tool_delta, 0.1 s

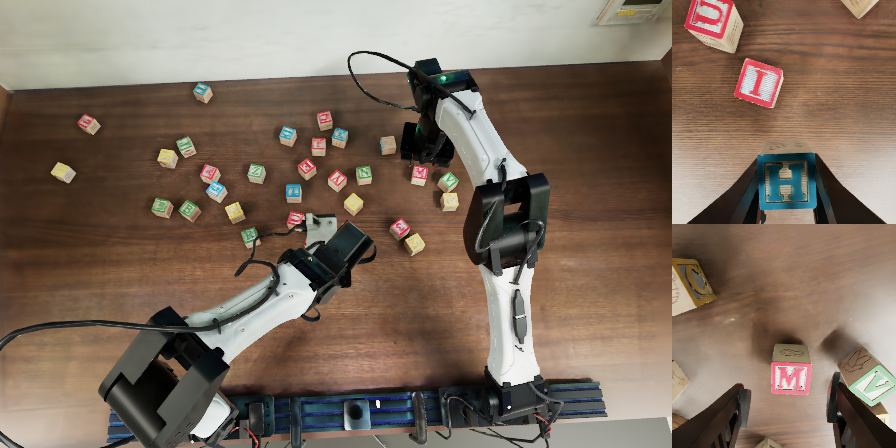R 175 844 467, 0 100 3, 98 1 -19, 52. L -31 847 245, -3 91 41, 100 -1 7, 30. Camera 908, -1 93 36, 100 1 0

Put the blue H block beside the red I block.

R490503523498495503500 L490499517502498501485
